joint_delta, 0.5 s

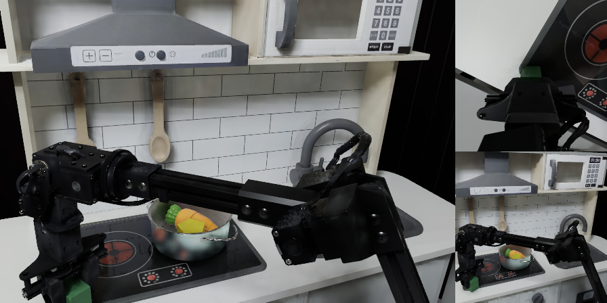R joints 43 29 -27 0 88 15, 296 282 30, 0 1 -100, 47 -88 -1, 26. Camera -99 289 356, 83 -41 -38, -42 -90 4

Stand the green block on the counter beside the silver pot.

R450432502496563450474
